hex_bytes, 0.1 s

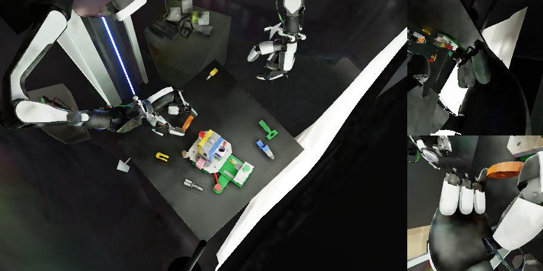R -52 1151 372, 57 74 -34, -52 1 -85, 57, tips 34 115 71, 39 33 78, 22 74 5, 36 74 -9, 47 74 -25. L 181 1109 554, -80 14 -58, 49 71 -51, 55, tips 43 -113 77, 42 -32 80, 28 -73 16, 41 -70 3, 56 -67 -11. Camera 1244, 0 96 27, 100 0 0

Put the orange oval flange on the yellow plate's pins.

87184F8457D280A840DEE8008008008008008008008008008008008008008008008008008008008008005DD800800800800800800800800800800800800800800800
